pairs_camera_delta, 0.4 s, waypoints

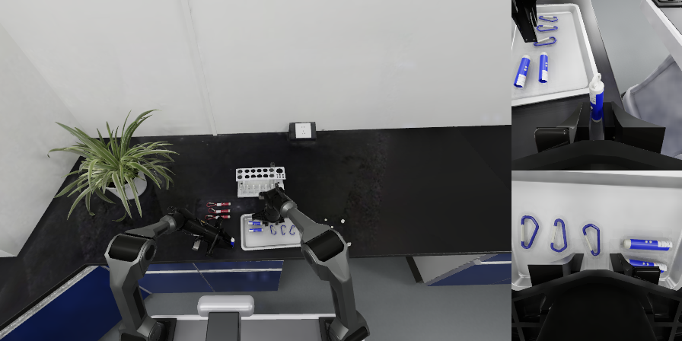R 66 217 956, 0 58 81, -99 9 -6, 30. L -102 287 903, 77 52 38, -16 72 -67, 12. Camera 921, -3 -63 -77

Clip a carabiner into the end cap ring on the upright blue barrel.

R: position x=+3 y=+15 z=+17 rotation rx=-2.6 ry=+0.6 rz=-1.5 grip=-1 | L: position x=+0 y=+0 z=+0 grip=-12
